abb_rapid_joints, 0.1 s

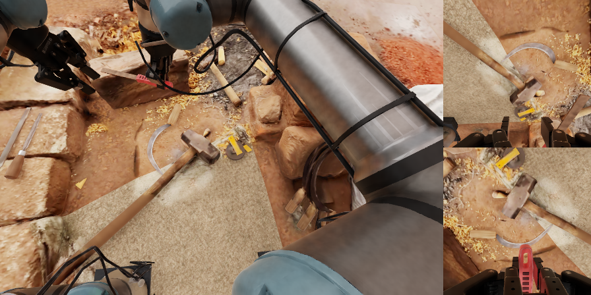R joints 108 -79 79 -96 -84 -53, 517 92 408, 4 13 -99, -95 30 0, 21. L joints 89 -91 89 -87 -118 94, 478 250 450, -4 -47 -88, 100 -7 0, 43. Camera 87 4 844, 45 -11 -89, -10 -99 7
T_ROB_R: MoveAbsJ [108.4,-78.6,79.3,-95.7,-84.0,-53.5], vmax, fine, tool0;
T_ROB_R: g_MoveTo 21.2;
T_ROB_L: MoveAbsJ [89.4,-90.5,89.2,-86.5,-118.1,94.0], vmax, fine, tool0;
T_ROB_L: g_MoveTo 42.6;

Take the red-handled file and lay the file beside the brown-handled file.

T_ROB_R: MoveAbsJ [116.9,-75.7,75.8,-94.1,-83.3,-58.4], vmax, fine, tool0;
T_ROB_R: g_MoveTo 0.1;
T_ROB_L: g_MoveTo 42.8;
